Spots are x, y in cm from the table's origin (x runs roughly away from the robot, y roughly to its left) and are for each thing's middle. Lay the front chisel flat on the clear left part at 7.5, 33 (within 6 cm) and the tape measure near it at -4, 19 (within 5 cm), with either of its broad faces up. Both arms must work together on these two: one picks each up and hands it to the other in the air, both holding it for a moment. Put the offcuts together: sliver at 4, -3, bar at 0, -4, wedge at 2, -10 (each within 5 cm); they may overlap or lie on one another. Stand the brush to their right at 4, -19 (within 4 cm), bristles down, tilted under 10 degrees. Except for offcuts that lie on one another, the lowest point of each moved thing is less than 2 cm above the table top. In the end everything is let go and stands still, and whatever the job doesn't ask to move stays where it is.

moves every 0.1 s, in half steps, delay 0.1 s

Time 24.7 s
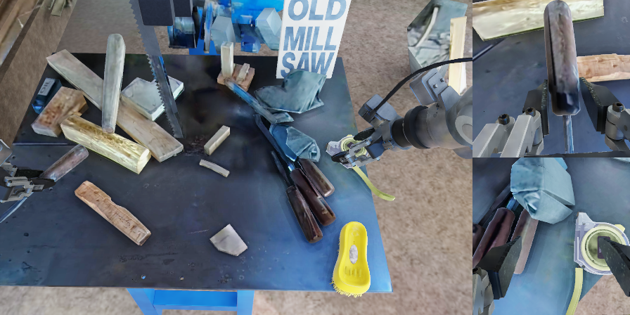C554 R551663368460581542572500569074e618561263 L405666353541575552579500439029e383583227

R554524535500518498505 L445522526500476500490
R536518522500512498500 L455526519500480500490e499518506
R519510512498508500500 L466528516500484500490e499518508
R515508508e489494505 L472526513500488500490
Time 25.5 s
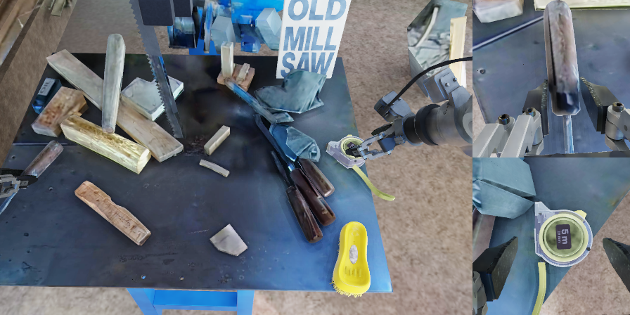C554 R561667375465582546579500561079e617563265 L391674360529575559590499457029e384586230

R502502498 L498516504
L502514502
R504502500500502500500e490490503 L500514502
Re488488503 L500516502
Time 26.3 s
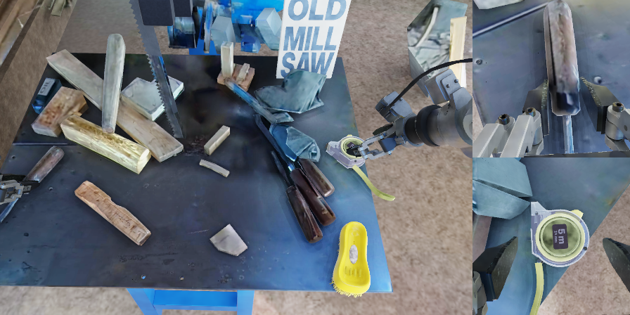C554 R561668375465581547580500560079e615562266 L390679360528575560591500458029e384587232

hold
R500506502500498500500 L502500500500500500515
R498512504500496498500 L502500500500500500515
R499526508498494498500 L502500500500500500513
R497536508498494500500
R501542510 L500494498
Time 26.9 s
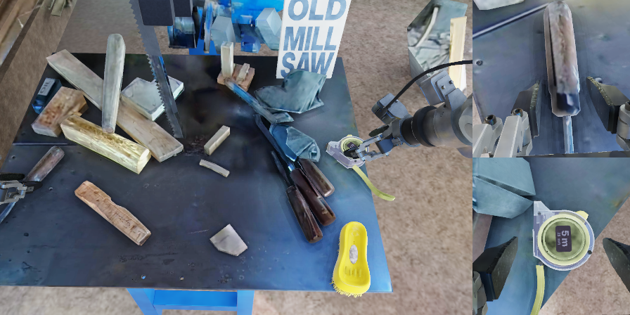C554 R560670376464582545578500563079e614564268 L390679360528575560591500458042e384587232

R497542510500498500500 L500488500
R497530508 L498472500
R498518504 L500466498
R498508504 L500470500
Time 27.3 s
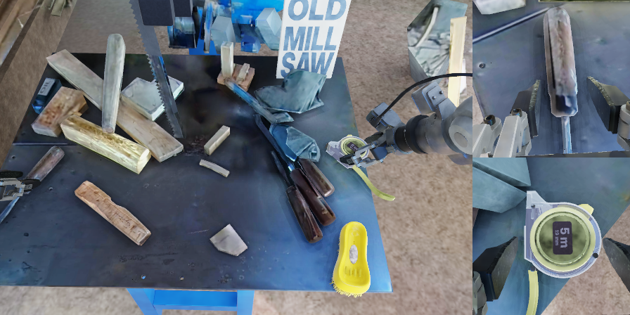C554 R560678377463582544577500564079e613568271 L390675360527575560591500458043e384586231

R500504502500500500460 L500478500
R502500502500500500460 L498480500
R500500502500500500460 L500480500
R500500502500500498460 L500482500
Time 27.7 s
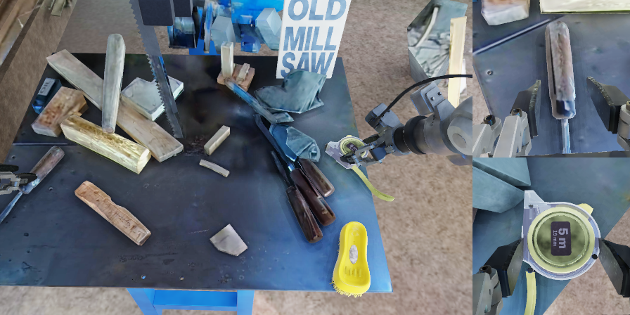C554 R560678377463582544577500564065e612568271 L390671360528575560591500458043e384585230

R500500502500500498460 L500484498
R500500500500500500460e506506499 L498484498
R502500500e508506497 L500484498
L500488500
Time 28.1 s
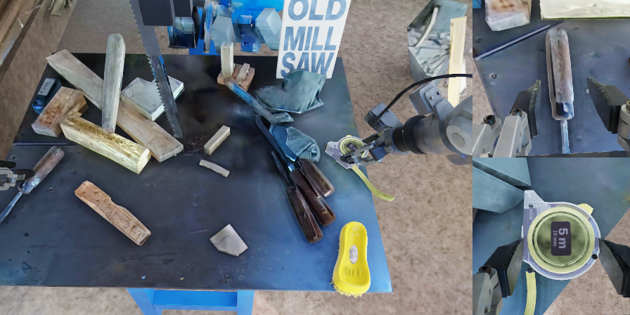C554 R559678378463582544577500564065e613568271 L390668360528575560591500458043e383585229

L500494500
hold
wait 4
R500494500 L510496497504502498500
R500486500 L525492497506504497500
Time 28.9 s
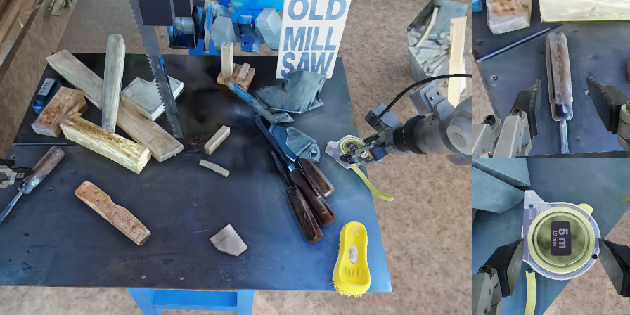C554 R560678378463582544577500564065e613569271 L391667360528575560591500458043e383585228

R498470500 L549484496509508493500
R496458500 L567476496513512493500
R496466500 L551482494511508495500
R491468495499500508490 L553482492511508493500
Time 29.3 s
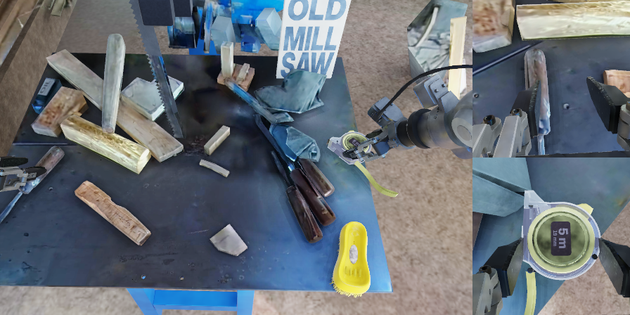C554 R560673378464582544577499564065e614566269 L400664359534570563588499453043e382586224

R487464488495500511490 L563476496513512493500
R487456490495500511490 L573474493515514492500
R490466497499500506490 L549482496511508495500e494516483
R489468493497500512490 L547486494509508495500
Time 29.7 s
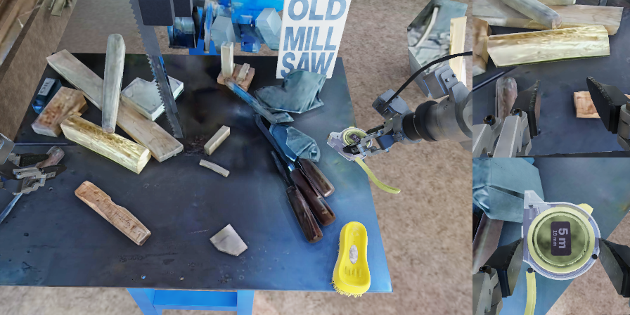C554 R558667376459581542577506564065e615564267 L411660358542562566585500447043e381588220

R480466479492500517490 L563480494511510493500
R480460479492500519490 L574478491513512492500
R483470488494498513490 L549486492509508493500
R484472486494500515490 L547488492509508495500
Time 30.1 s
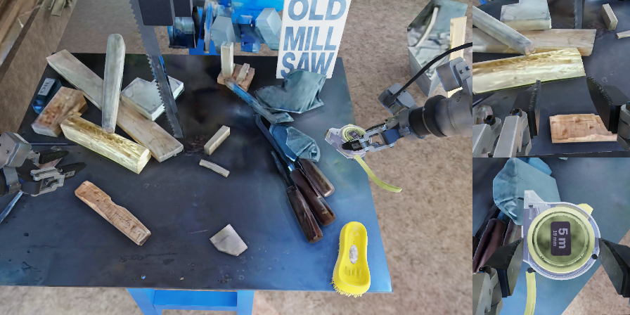C554 R555661372451579537575517563065e618564265 L423655357549555568581501441043e380591218

R480466479491500521490 L559480493513510493500
R477462475489500523490 L574478491513512492500
R484472486494500515490e498488496 L547488494507508495500
R484470486494500515490e497488496 L548488490509508495500e498514496
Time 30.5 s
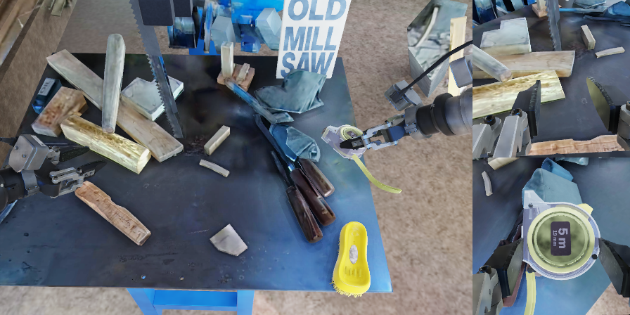C554 R552656368441574532572531562065e621564263 L434651356555547569577502436043e380591217

R483466478490500519490 L560480489513510493500e498516496
R479460475489500523490 L572480485513512492500
R486472486494500513490 L545488491509508495500
R484472484494500515490 L546488485509508495507
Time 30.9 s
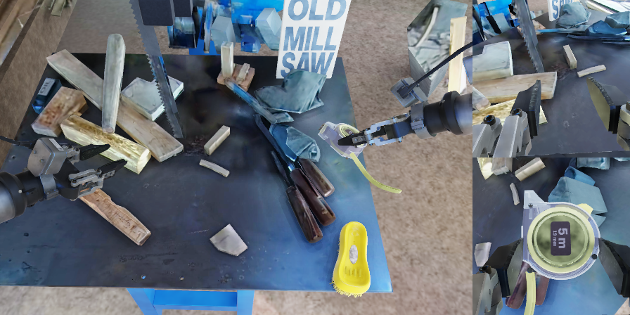C554 R549650363432567528568545559065e622564262 L446647354562538568572505431043e379593217

R475464475491500521490 L557480479513512492507
R475460473489500525490e501490494 L570480470513514492505
R482474482492498515490e488484501 L541492481507508495500
R488478484495498511490 L541490477507508495509
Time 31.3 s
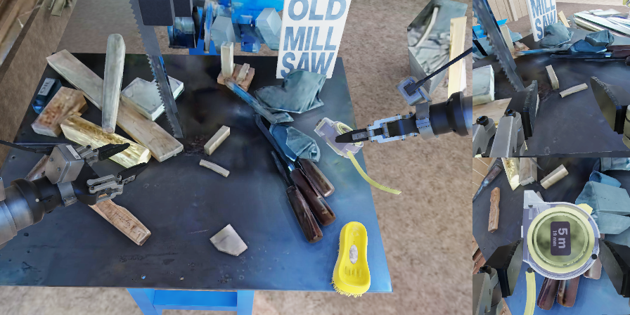C554 R544644359423559523560557555065e623564260 L456643350569529566567508426049e379594216

R483466478492500519490 L550484468511510493509
R477460473489500523490 L563482459513512493507
R482472482492500515490 L540492473507508495500
R480474481492500517490e494490499 L540490473507508495510
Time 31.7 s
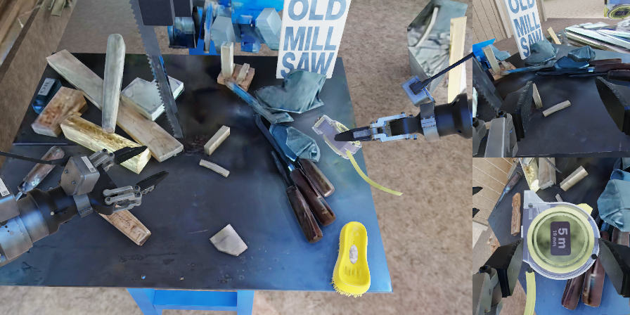C554 R542639355417552520554567552065e624563260 L465639345574522564563511423058e379594215

R477468475491500521490e494490499 L550484466511510493510e499514494
R478470469489498521490 L562482457513512492507e498514496
R484478480492498515490 L540490473509508493500
R482482480492500515490 L540490473509508495510
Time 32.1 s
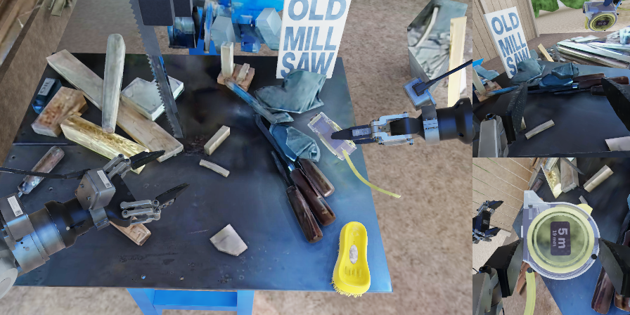C554 R538634351411542517544576547065e624563259 L474635339579514560558514420068e379596215

R473478471491500521490e500498498 L552482466511510493510
R470478462489498525490e500498498 L564480457513512492507
R481488474492498513490 L542490471507508495500
R481490476492500515490 L542492471507510495511
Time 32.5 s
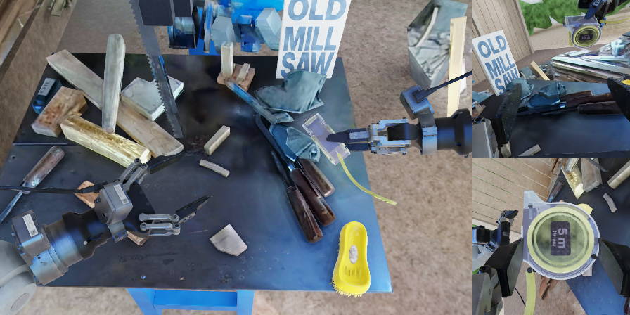C554 R534630346406530515534584542065e625563259 L484631332583505556554519418077e379596216

R474486469489500521490 L552484466511512493510
R469488460487498525490 L562484457513512492507
R477490471492498515490 L540490471507508495500
R477490471492500517490 L544492473507508495509e502514514
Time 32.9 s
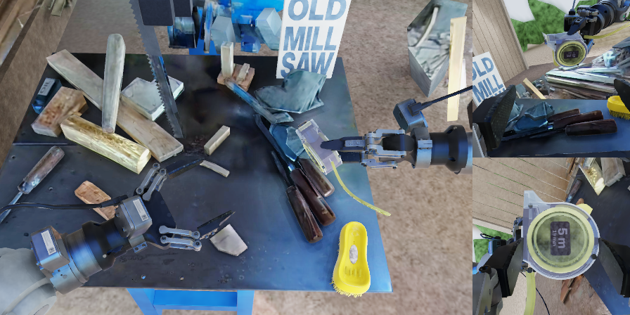C554 R529629340403519513523590536065e627566258 L493628326587497550549523416087e380596220

R470484464489500523490 L554482470511510493509e505516523
R467490456487498525490 L563482465511512491506
R463488453487500527490 L561484479509508493506
R463484455486500529490 L558490489504506497505
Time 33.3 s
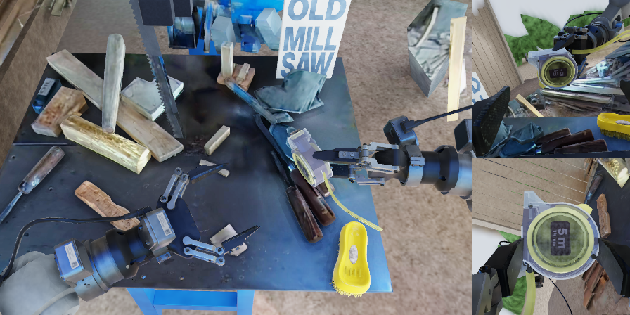C554 R524627333401506512509595529065e629570258 L504624321589490544545528415096e381598224

R467488458487498523490e520540498 L550490490504506497500
R474490467490498519490e521540494 L538494499e509520527
R479486471492500519490 L532500506e508524521
R481488476494500515490 L523498509
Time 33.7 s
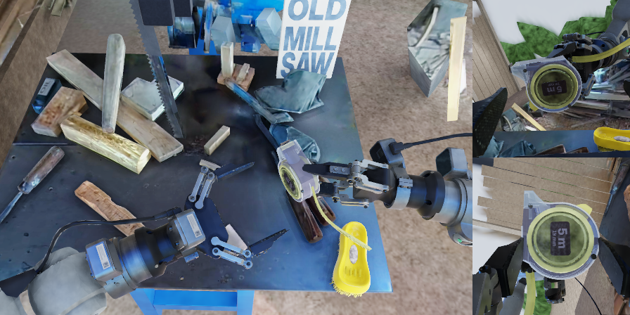C554 R518625326401491512493598521065e633576258 L514623320590487541543530415100e383600232

R484490480495500511490 L517500508
R491492489497500508490 L511502505
R493492489497498508490e513526493 L508502503
R491492489497500508490e515530492 L506502503
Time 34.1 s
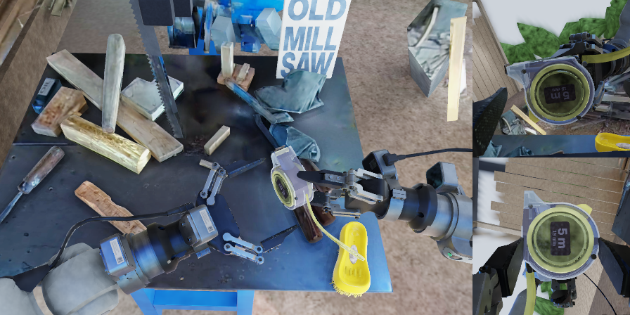C554 R516624323402486513488598518065e633579258 L516623321590487541543529414100e384602234

R492492487497500510490 L506502503
R493492491497500506490 L506502503e502518502
R496496498 L505502505e502520500
R498494500 L503500504
